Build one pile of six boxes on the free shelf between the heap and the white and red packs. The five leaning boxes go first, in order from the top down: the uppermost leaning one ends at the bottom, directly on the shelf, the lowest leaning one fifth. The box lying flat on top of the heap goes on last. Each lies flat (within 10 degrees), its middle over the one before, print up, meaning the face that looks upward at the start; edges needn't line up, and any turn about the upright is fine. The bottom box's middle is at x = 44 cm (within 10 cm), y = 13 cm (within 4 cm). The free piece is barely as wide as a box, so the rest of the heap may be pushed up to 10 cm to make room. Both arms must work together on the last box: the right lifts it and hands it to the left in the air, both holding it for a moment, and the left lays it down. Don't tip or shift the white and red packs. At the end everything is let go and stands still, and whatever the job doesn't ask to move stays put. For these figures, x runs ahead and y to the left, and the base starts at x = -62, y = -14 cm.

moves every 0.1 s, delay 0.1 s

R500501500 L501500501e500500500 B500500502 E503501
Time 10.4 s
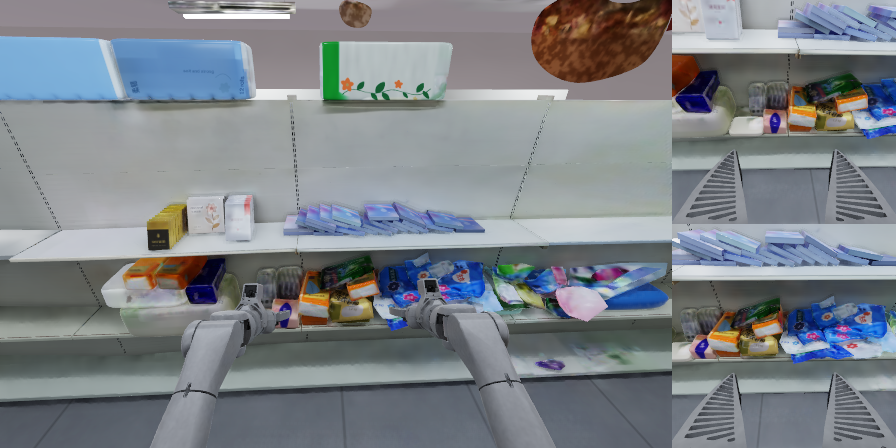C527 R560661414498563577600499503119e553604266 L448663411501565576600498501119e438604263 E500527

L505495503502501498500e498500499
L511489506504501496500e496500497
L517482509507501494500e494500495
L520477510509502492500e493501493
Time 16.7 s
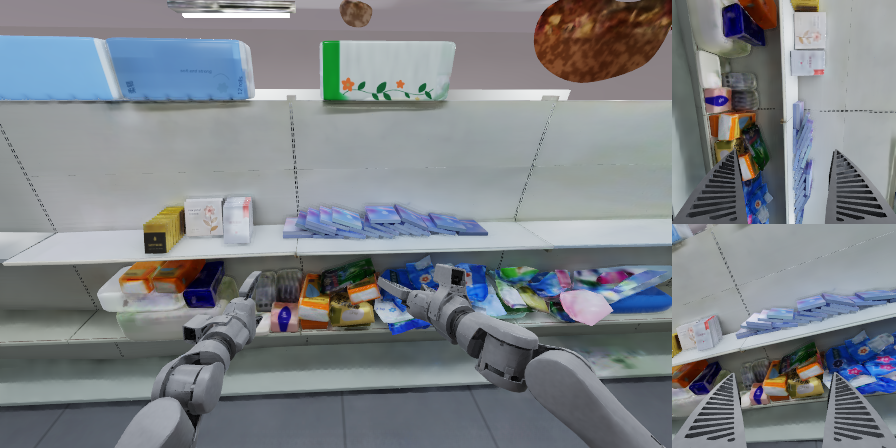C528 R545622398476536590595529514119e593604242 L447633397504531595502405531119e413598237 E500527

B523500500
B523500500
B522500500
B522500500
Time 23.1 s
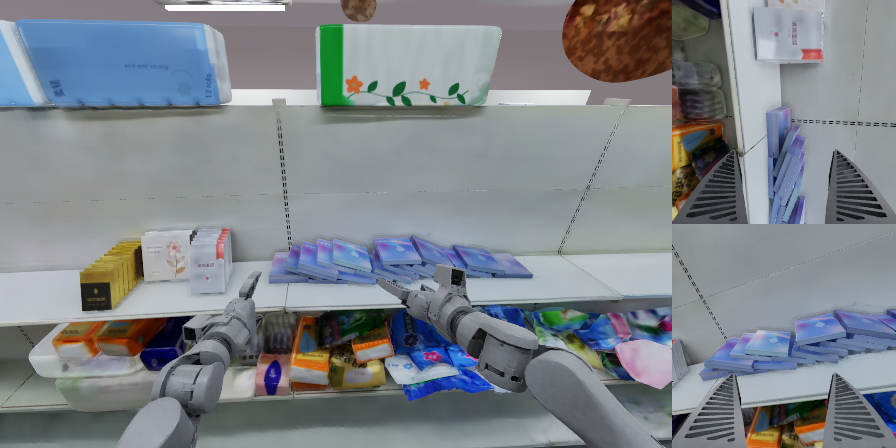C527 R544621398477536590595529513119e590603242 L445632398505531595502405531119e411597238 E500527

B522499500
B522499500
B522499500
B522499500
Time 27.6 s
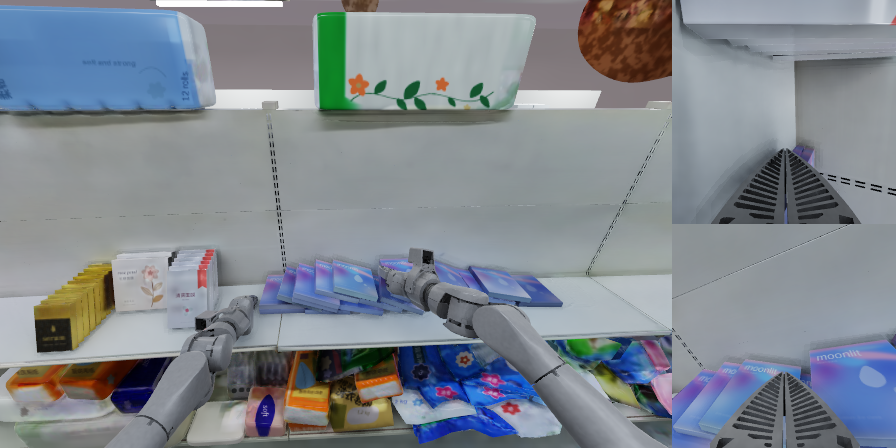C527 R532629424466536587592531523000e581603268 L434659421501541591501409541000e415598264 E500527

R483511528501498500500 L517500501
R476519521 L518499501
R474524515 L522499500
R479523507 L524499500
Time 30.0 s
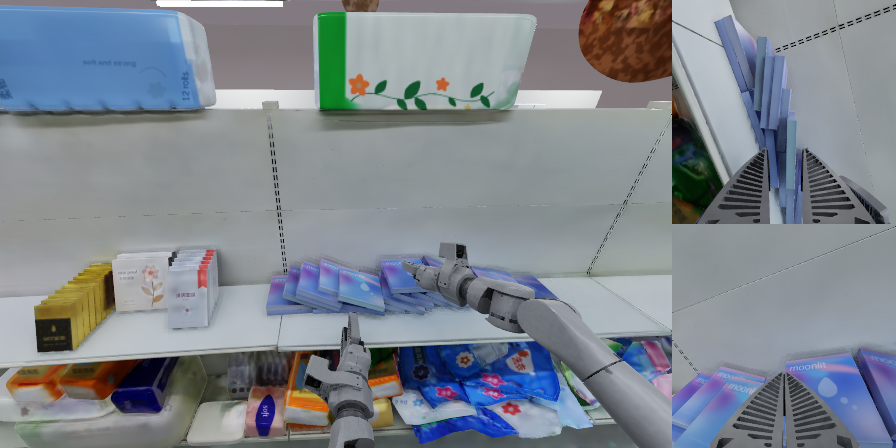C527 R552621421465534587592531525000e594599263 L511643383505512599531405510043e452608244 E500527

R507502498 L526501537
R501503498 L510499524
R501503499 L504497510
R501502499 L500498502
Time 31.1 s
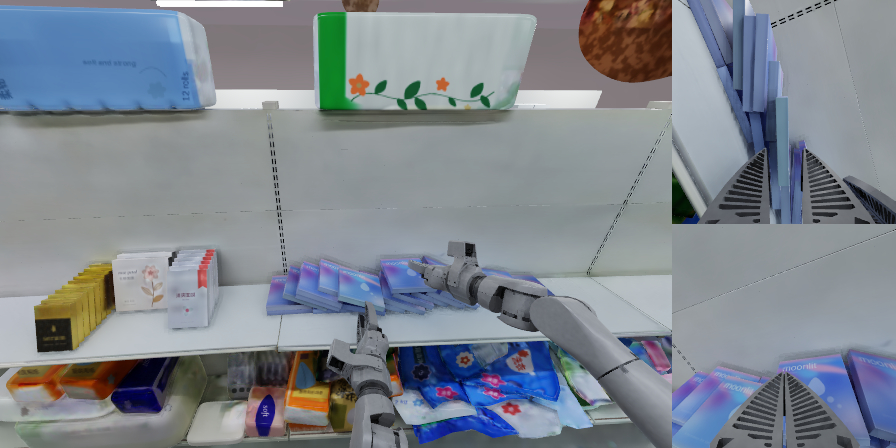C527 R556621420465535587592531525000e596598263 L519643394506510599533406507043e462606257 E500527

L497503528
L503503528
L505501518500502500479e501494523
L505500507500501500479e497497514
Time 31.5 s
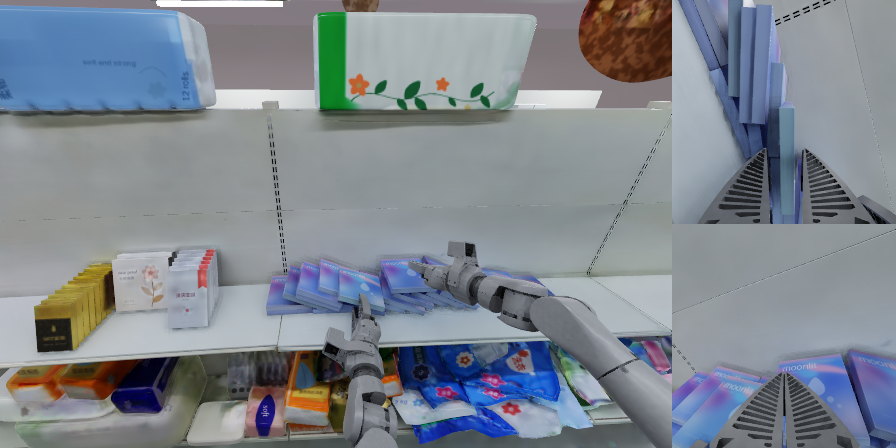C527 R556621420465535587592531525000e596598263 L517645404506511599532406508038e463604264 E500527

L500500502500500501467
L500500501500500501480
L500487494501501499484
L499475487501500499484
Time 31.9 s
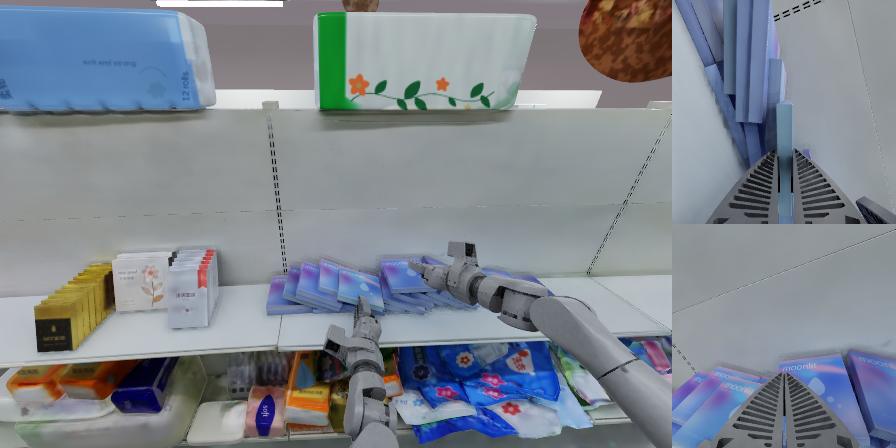C527 R556621420465535587592531525000e596598263 L517643405505510599531405508016e459605265 E500527

L478466480501500495484
L455463477501498491490e450512465
L442465474501498491490e444508462
L441468473501498491490
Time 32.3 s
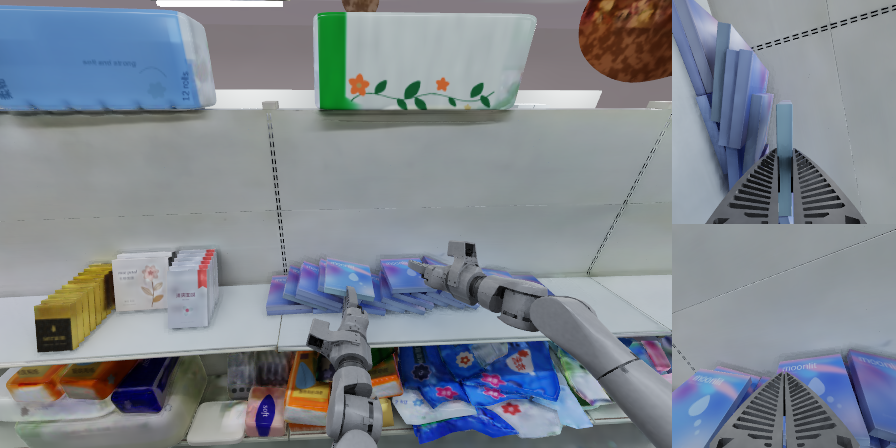C527 R556621420465535587592531525000e596598263 L505629398504508600522403507016e448607256 E500527

L437478471501499492490
L438487469500500493490
L437499468500500495490
L438507467500500496490
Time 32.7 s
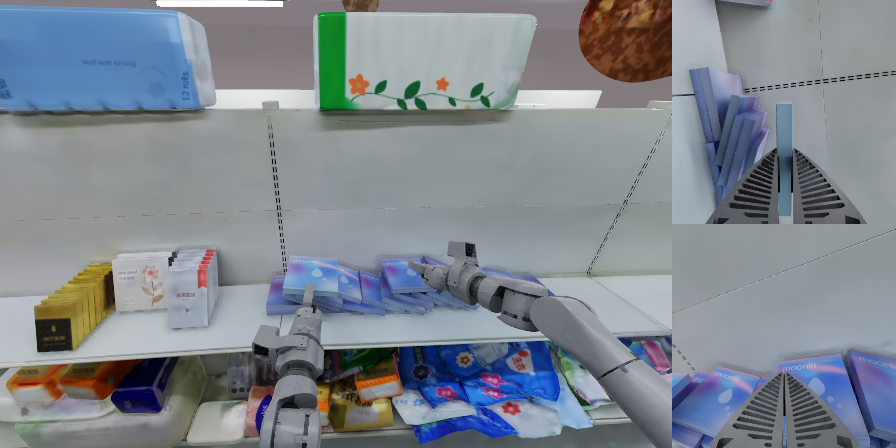C527 R556621420465535587592531525000e596598263 L475619386501506600509401505016e425604238 E500527

L438514467500500497490
L439515467500501497490
L445522470499501498490
L450528473499501498490
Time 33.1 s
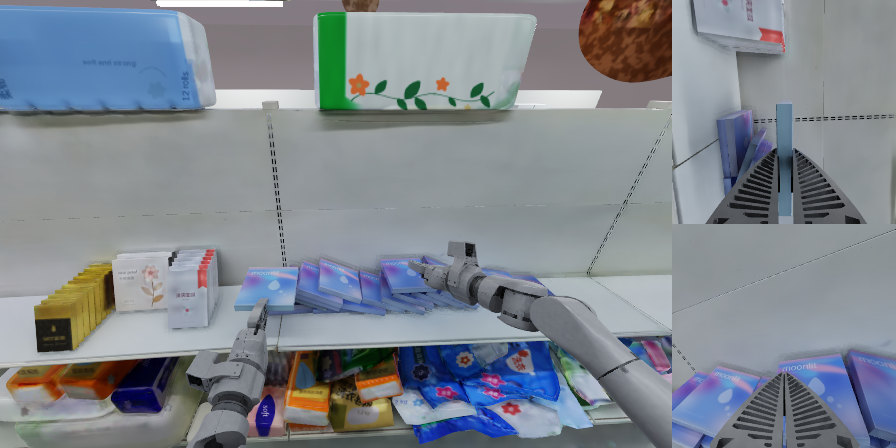C527 R556621420465535587592531525000e596598263 L451623376500504600504400504016e411596225 E500527

L459538480
L465546485
L473549492
L478549497
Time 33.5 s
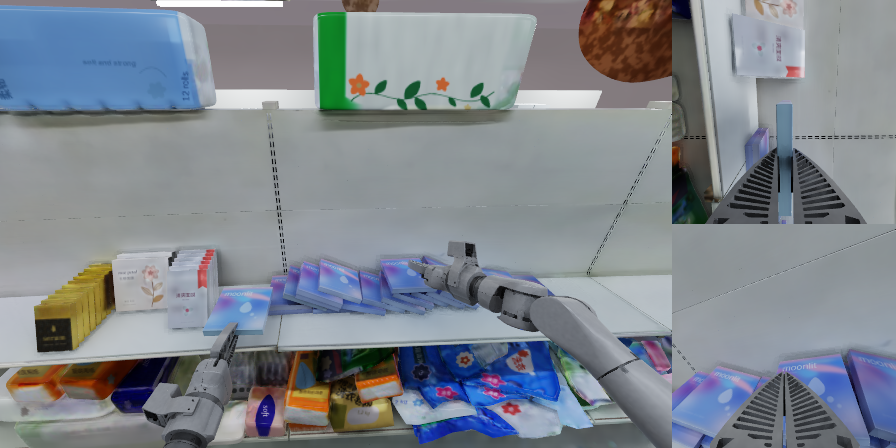C527 R556621420465535587592531525000e596598263 L434637369500505600502400505016e404589220 E500527

L482543501
L486539502
L494523502
L500508502
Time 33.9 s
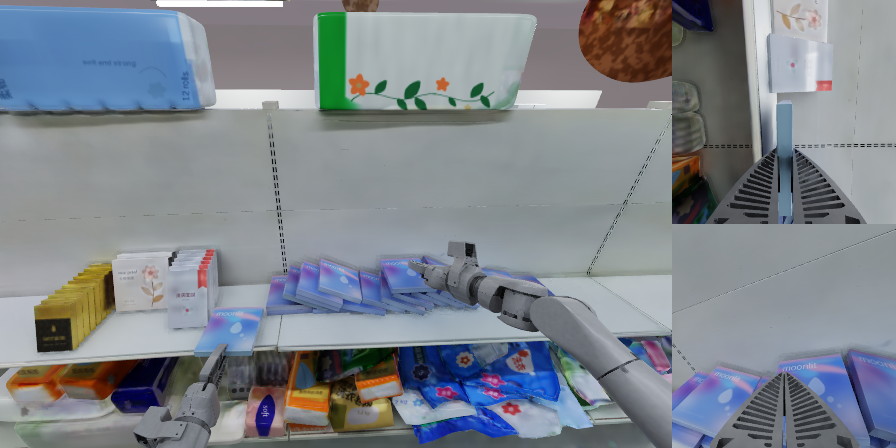C527 R556621420465535587592531525000e596598263 L426653369500505600503400505016e405592224 E500527

L504500501
L504501500
L503501500
L502501500
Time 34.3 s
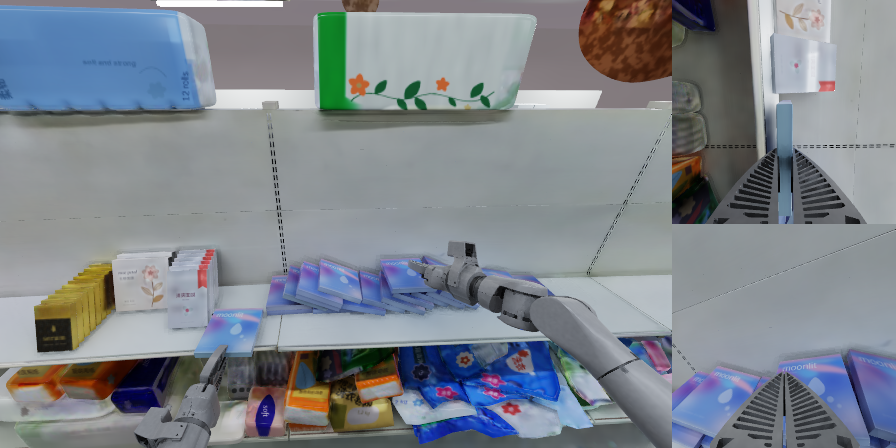C527 R556621420465535587592531525000e596598263 L426654369501505600503400505016e405592225 E500527

hold
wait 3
R482504505500500501500 L500505502500499499490
R464507510499500502500 L499509504
R444507517500500503500 L498511505500498499490
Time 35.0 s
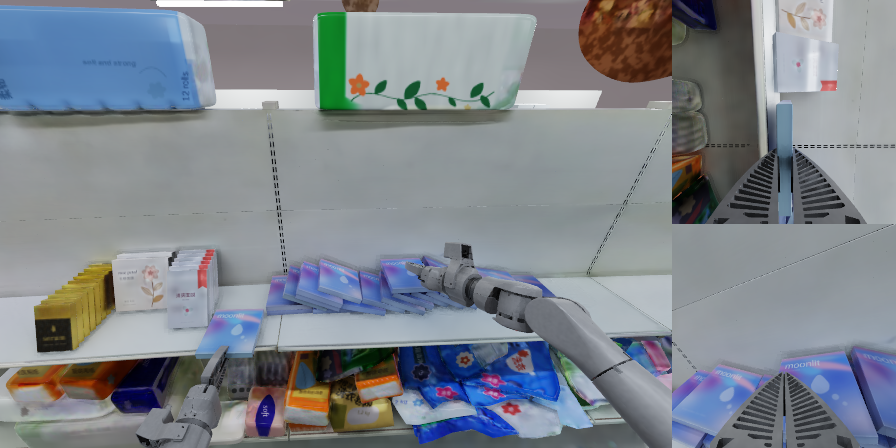C527 R549624421464536586591532525000e592600265 L427656370500505600502400505016e406593226 E500527

R436506522501501504500 L497511506
R430506523501501504500 L499507504500499500514
R431505524500501504500 L499502502500500500508
R439510521500500504500 L500500500500500500528
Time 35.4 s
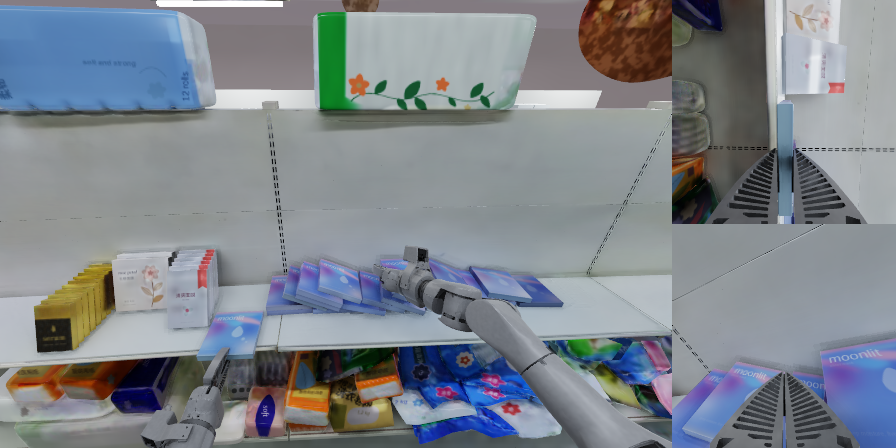C527 R523630427463536586590536524000e577602272 L426659371499505600501400505023e408595228 E500527

R448516518 L499500500500500500522
R460522513 L499501491500500500513
R468522510 L500501481
R480519507 L500501474
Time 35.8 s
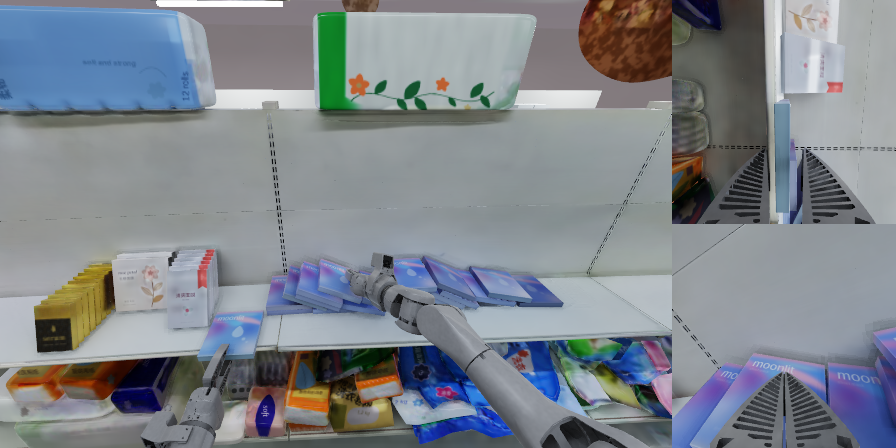C527 R508639431462536586589538524000e566603277 L427659369499505600501400505043e408595227 E500527

R486516504 L500501472
R491511499 L514492480
R492512493 L528484489
R494511483 L538479496
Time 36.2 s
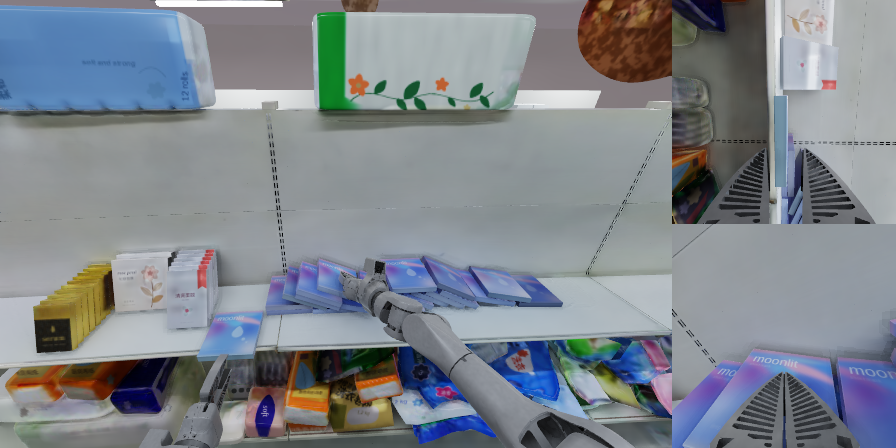C527 R504642433463533587589538524000e561602277 L431656361499505600501400505043e408593221 E500527

R495512474 L538478498
R496513469 L539477500
R497513468 L539478501500499501500
R498513468 L539481504500499503500
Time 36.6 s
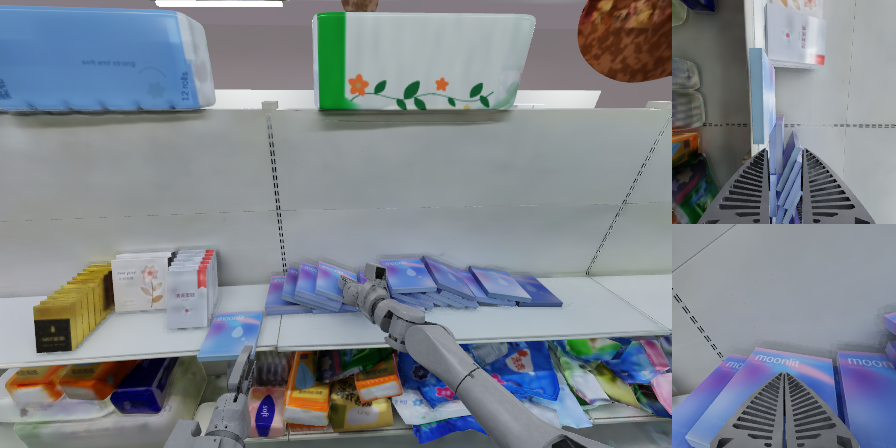C527 R504641425463532587589538524000e564605270 L450647361500505600501400505043e415596218 E500527

R498514468 L540483507500499505500
R498514469 L540487511500499507500
R498514469 L539490514500499509500
R502504478 L539495516500498511500
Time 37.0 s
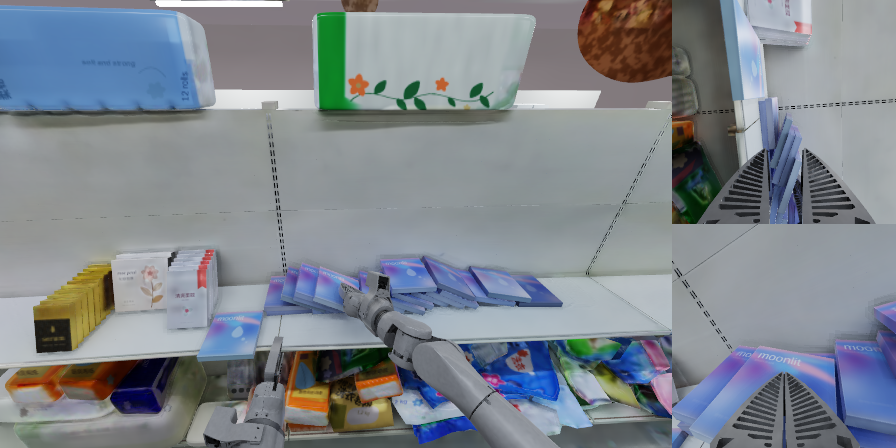C527 R504641417463532587589538524000e567607263 L466643364500506600509401506043e423600221 E500527

R506494488 L539498516500498511500
R514483495 L540499517500499511500
R521471499 L540499517500499512500
R536473499 L540499518500499512500
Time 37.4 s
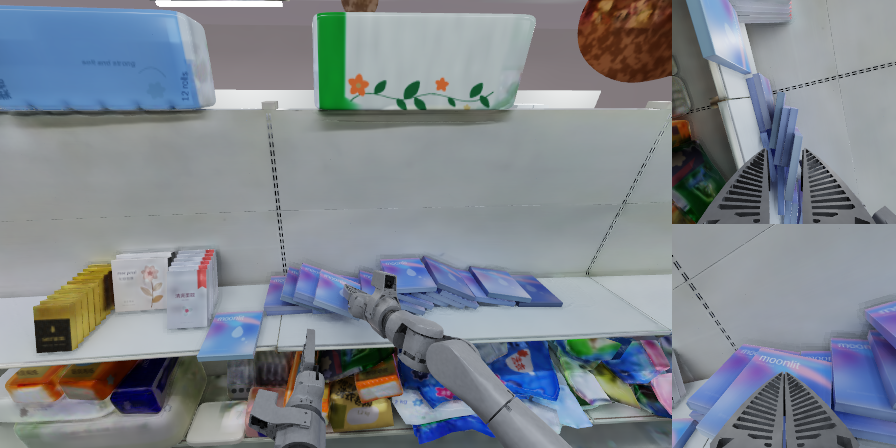C527 R508637412462534586589539524000e572607259 L484643369499507600525403507043e436606230 E500527

R548478497 L539499518500499511500
R554481496 L533499522501499509500
R552482495 L527500526501499506500
R544486496 L517501529500499503500
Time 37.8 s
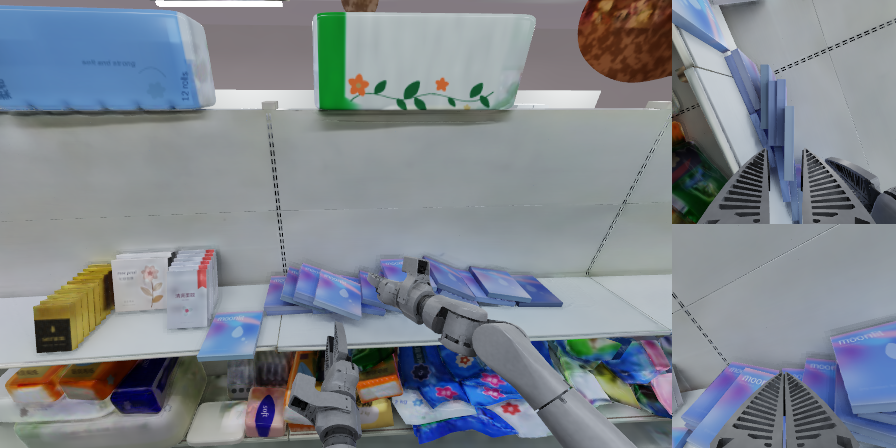C527 R527626412462534586589539524000e583605258 L499644376498507600538408507043e448608241 E500527

R535489497 L511501529
R518495498 L503500519
R505500498 L500500508
R498501499 L498501502
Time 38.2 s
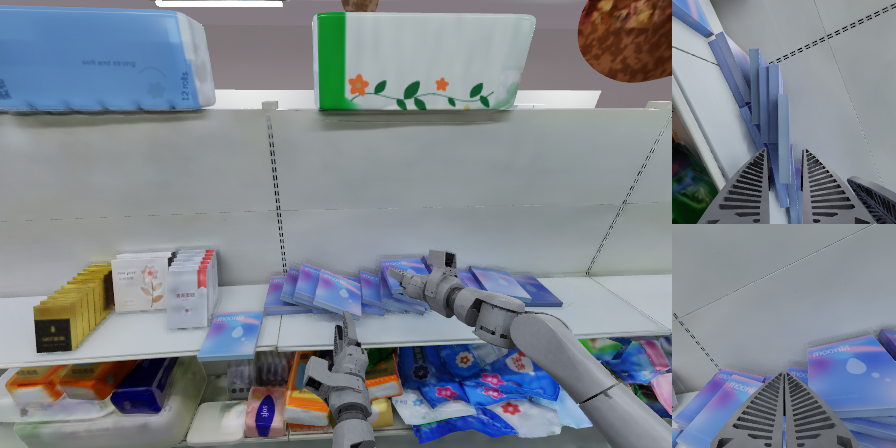C527 R539622412462534586589538524000e590602257 L504644385498507600540409507043e454608250 E500527

L498502501
L497502501
L497502501
L498501500
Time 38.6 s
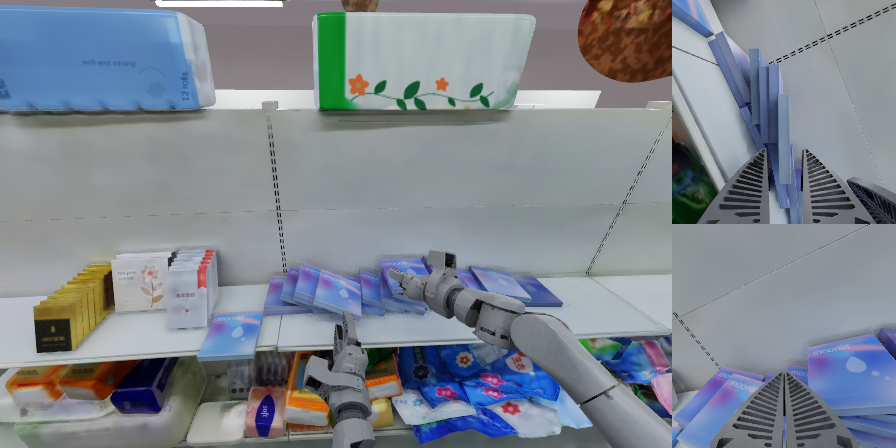C527 R539622411462535586589538524000e590602257 L503644385498507600540408507043e454608250 E500527

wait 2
L493499512499504499500
L486496524497509498500
L489496531498507500500
L497498532
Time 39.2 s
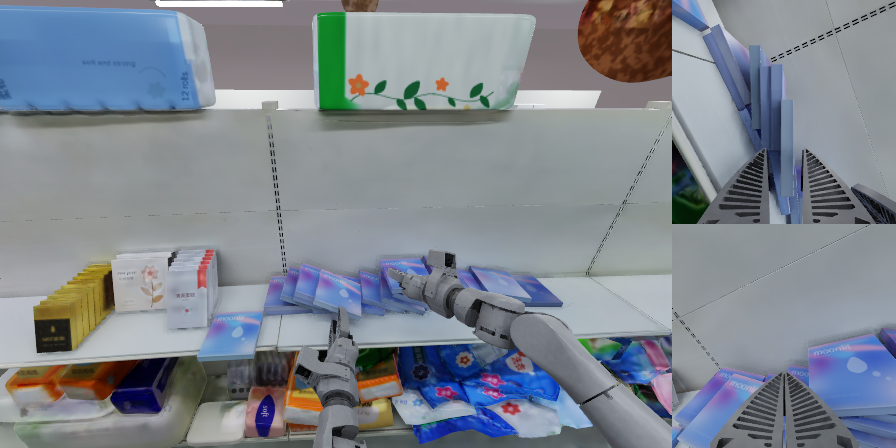C527 R539622411462535586589538524000e590602257 L500644391504509599538408507043e447608251 E500527

L502501520500500500479
L502498508501500500479
L501499501500500500467
L500500501500500500480
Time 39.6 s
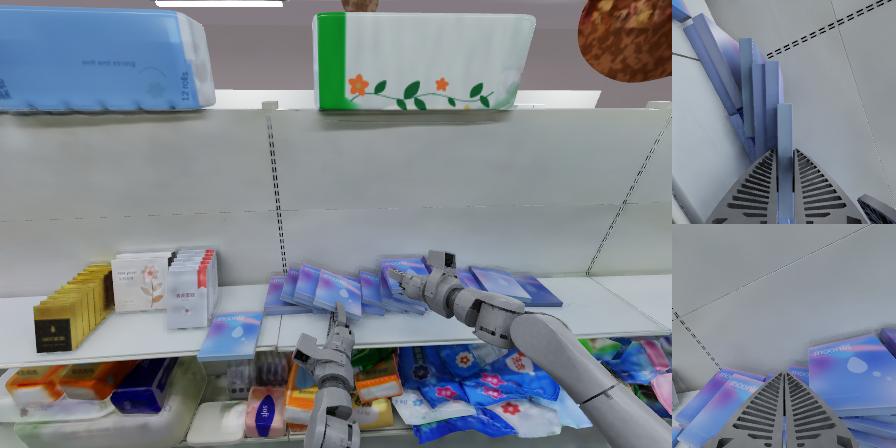C527 R539622412462535586589538524000e590602257 L500644397505509599539408507018e446608256 E500527

L500487495500500499484
L501476488501499498484
L482466480502498493484
L459464475502496488490
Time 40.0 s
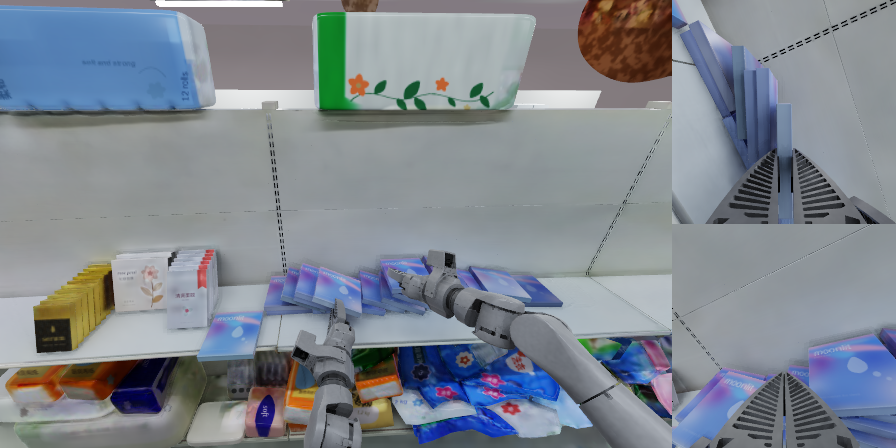C527 R539622412462535586589538524000e590602257 L498635394504508600534406506016e441608250 E500527

L443467472502495486490
L445472469502496486490
L442482467502497488490
L441491465501498490490
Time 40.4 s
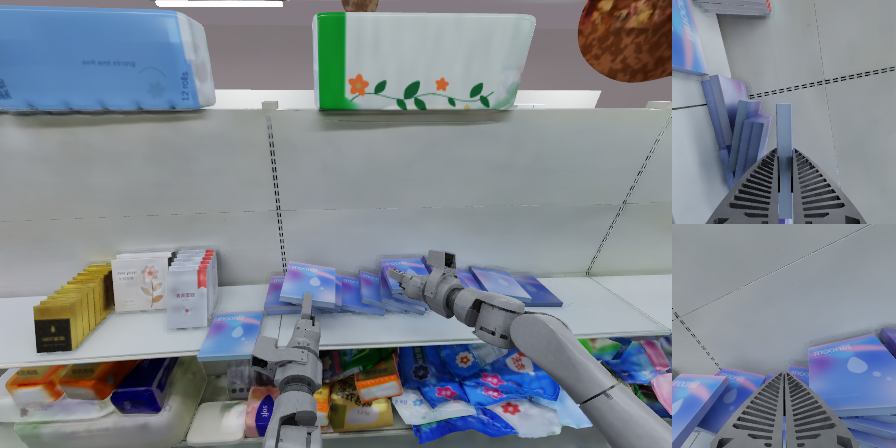C527 R539622412462535586589538524000e590602257 L477624385499505600516401505016e430606237 E500527

L441503464500498493490
L443509463501499494490
L446517466500499495490
L449521468500499496490
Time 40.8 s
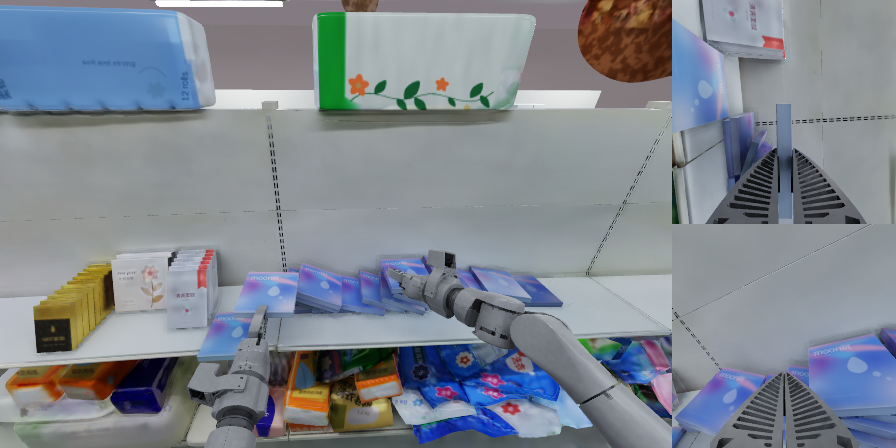C527 R539622412462535586589538524000e590602257 L451625372495503600505400503016e415597221 E500527

L457530476500500497490
L462538482499501498490
L470543490
L476544496
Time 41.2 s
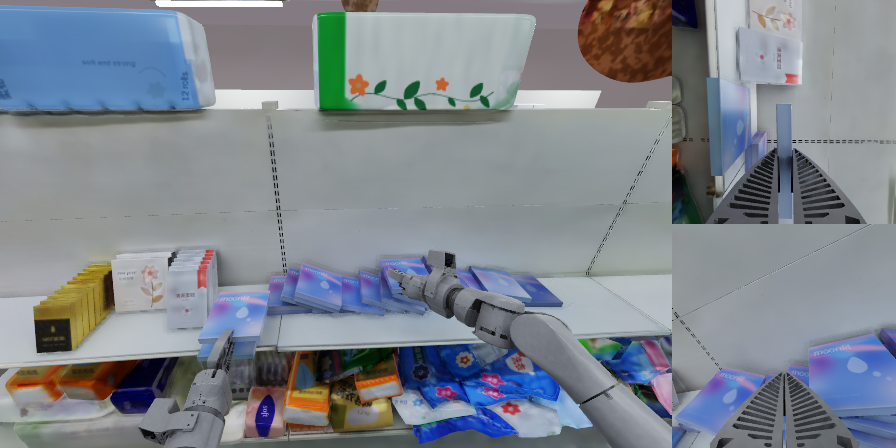C527 R539622412462535586589538524000e590602257 L434636364495502600500400502016e408590215 E500527

L481540500
L481533502
L489518502
L497505502
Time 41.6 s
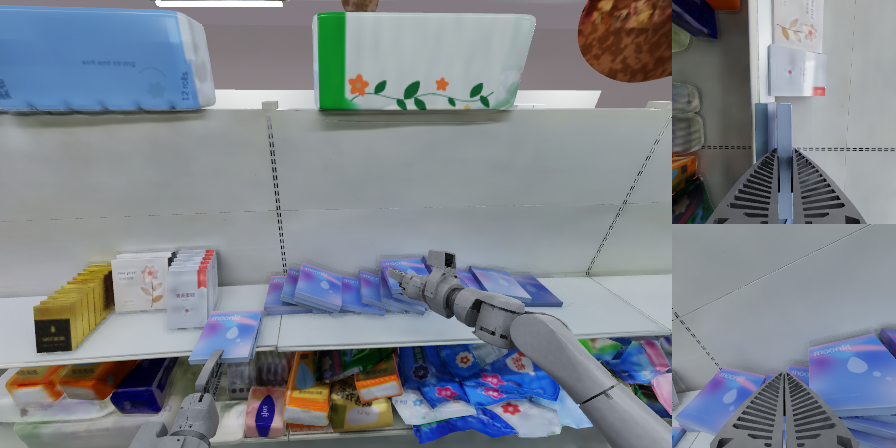C527 R539622412462535586589538524000e590602257 L425652363495503600500400503016e408592219 E500527

L501498502
hold
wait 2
R482503505 L500504504499499501490
R464505510 L499508508498498501490
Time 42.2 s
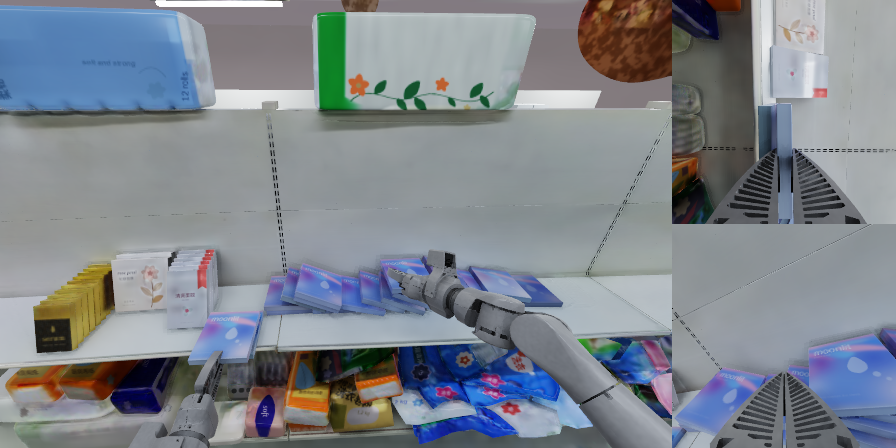C527 R537623412462535586589538524000e589603258 L425652363495503600500400503016e408592220 E500527

R447504518501501499500 L499508512
R438503523 L498505514499499502490
R433502525 L499502516
R435502526502500500500 L500501517
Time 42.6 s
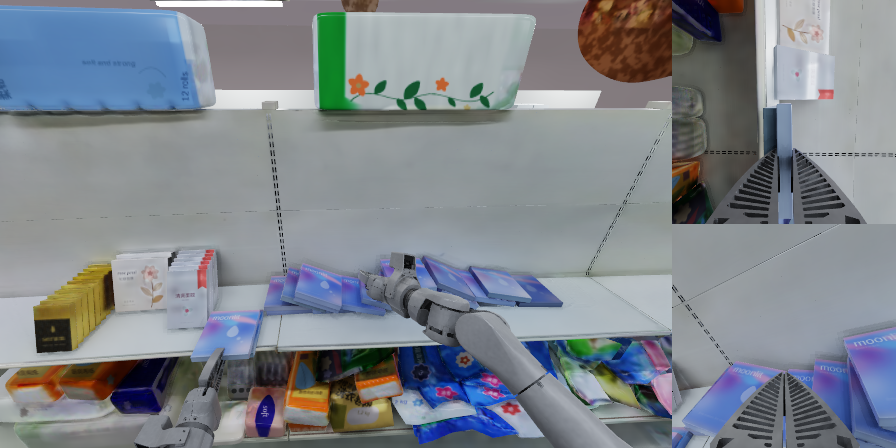C527 R515628416463536585590536524000e576605264 L425654368493505600501400505016e409594223 E500527

R444511522 L500500518
R454518518 L500500519
R467524512 L501500518
R475524509 L502500518
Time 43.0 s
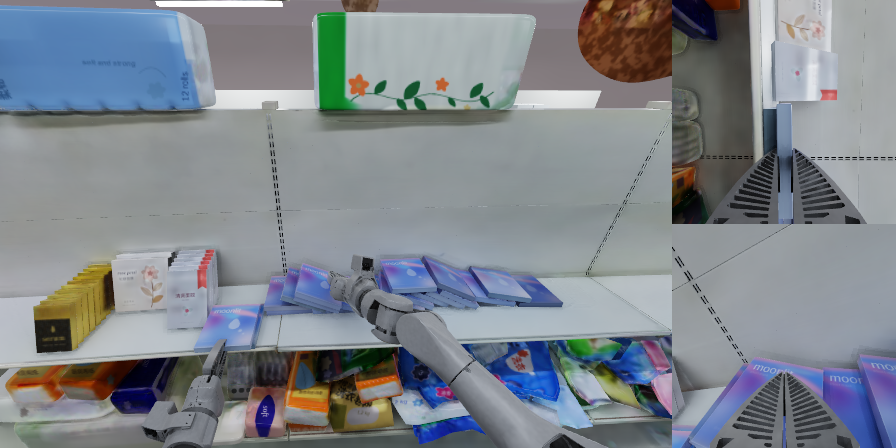C527 R493635423463535586590536525000e562604272 L423654375492505600502400505016e410596228 E500527

R485522505 L503500511499501500514
R490519503 L503501504
R495514496 L503500500500501500519
R497512489 L502501500500501500511
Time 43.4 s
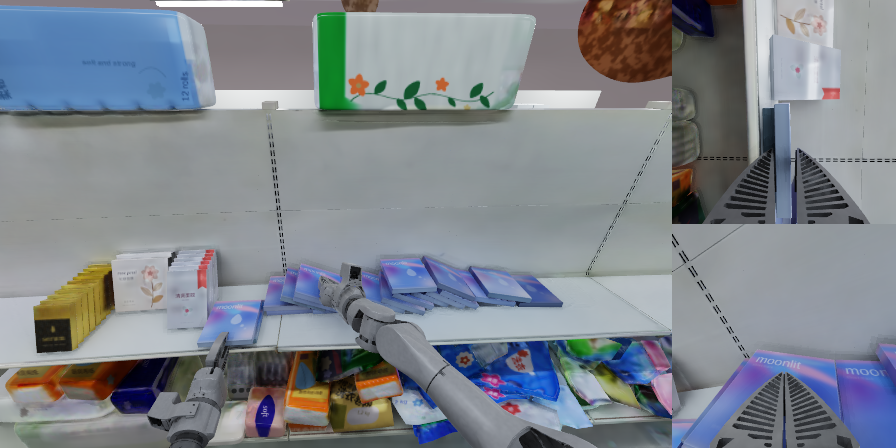C527 R488640425463533587590536525000e556604273 L424654378493505600502400505028e410597230 E500527

R499512478 L502502487500500500511
R499513471 L502502474500500500507
R500514469 L513495469499500500507
R500513469 L525487473499500501505
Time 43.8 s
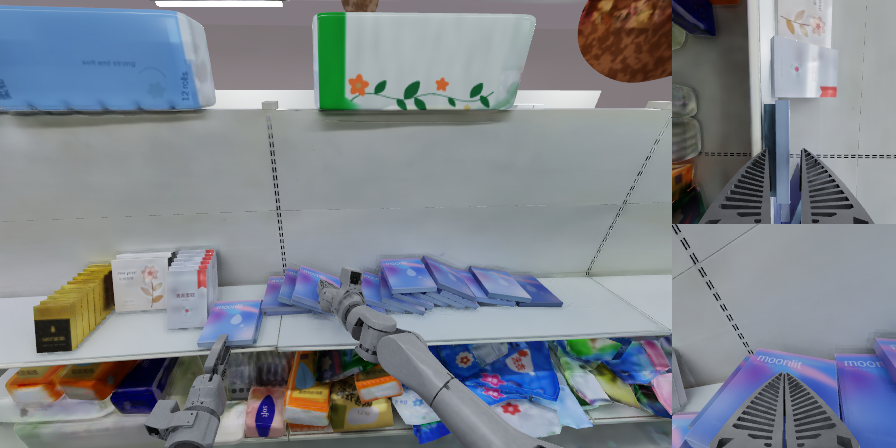C527 R488640419463532587590537524000e557605268 L426653373494505600501400505040e410596227 E500527

R504502479 L544476485
R508492489 L556471494
R517480496 L562472502500500505500
R524473500 L563478506499501510500
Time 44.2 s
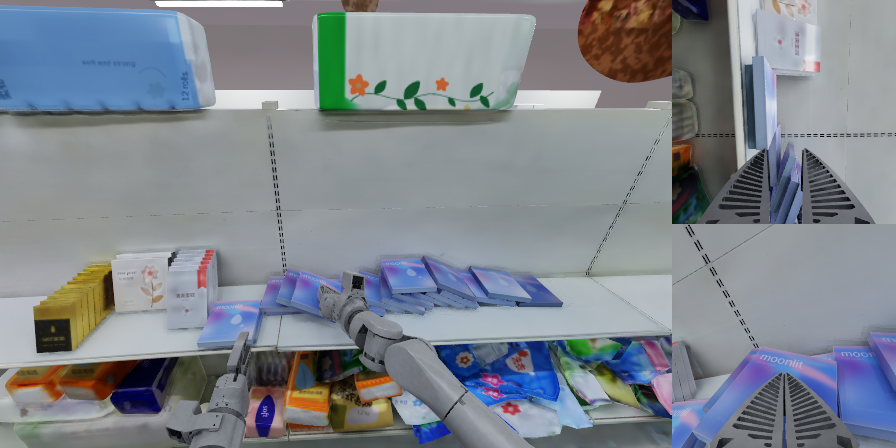C527 R489637413462534586590536525000e562607263 L445644368495506600504400506043e416597222 E500527

R538476499 L563486511499502515500
R551480497 L563492514500503518500
R557483496 L559500519500503518500
R556484495 L555501524500503517500
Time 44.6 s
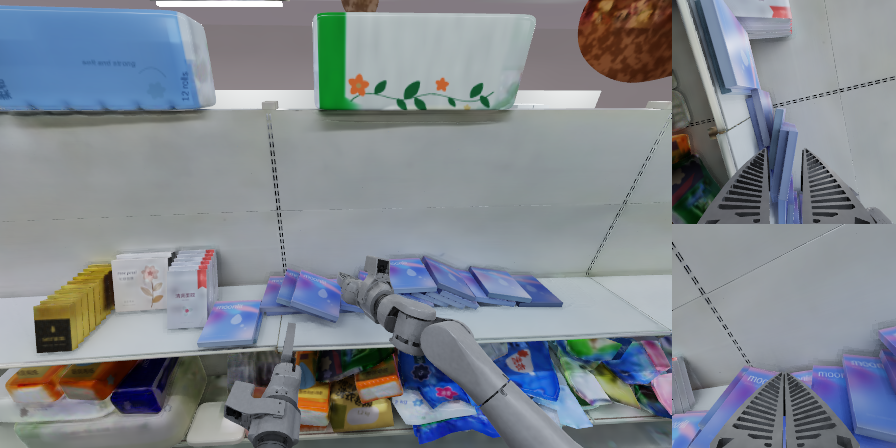C527 R505626413463534586590537524000e571606263 L473641372499507600526404507043e427604230 E500527

R547487495 L536503531500501510500
R538491496 L519504536500500503500
R520497497 L507501523
R508502498 L504500509
